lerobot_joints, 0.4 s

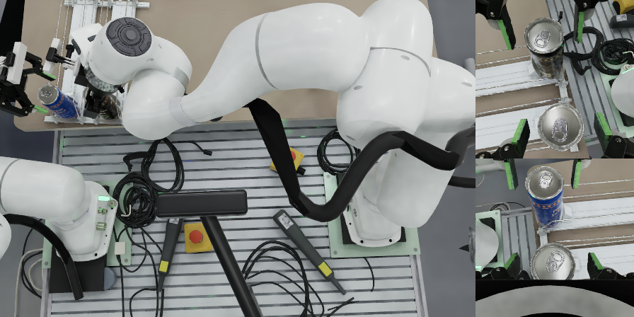R joints 57 20 16 -108 -3 159 -6, 231 300 143, 9 50 -86, 99 -17 0, 80. L joints -10 -53 36 -165 -2 105 112, 235 405 135, -9 -54 -83, -99 17 0, 80. Camera -142 -24 992, 23 -2 -97, -5 -100 1
{"right_j1.pos": 57.0, "right_j2.pos": 20.0, "right_j3.pos": 15.9, "right_j4.pos": -108.3, "right_j5.pos": -2.5, "right_j6.pos": 159.5, "right_j7.pos": -6.5, "right_grip.pos": 91, "left_j1.pos": -10.0, "left_j2.pos": -53.5, "left_j3.pos": 36.2, "left_j4.pos": -164.8, "left_j5.pos": -1.7, "left_j6.pos": 104.8, "left_j7.pos": 112.1, "left_grip.pos": 91}

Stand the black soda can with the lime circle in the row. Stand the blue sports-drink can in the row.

{"right_j1.pos": 57.2, "right_j2.pos": 21.0, "right_j3.pos": 15.5, "right_j4.pos": -109.1, "right_j5.pos": -3.0, "right_j6.pos": 161.4, "right_j7.pos": -6.3, "right_grip.pos": 92, "left_j1.pos": -10.0, "left_j2.pos": -52.2, "left_j3.pos": 37.3, "left_j4.pos": -166.2, "left_j5.pos": -1.2, "left_j6.pos": 107.3, "left_j7.pos": 113.2, "left_grip.pos": 91}
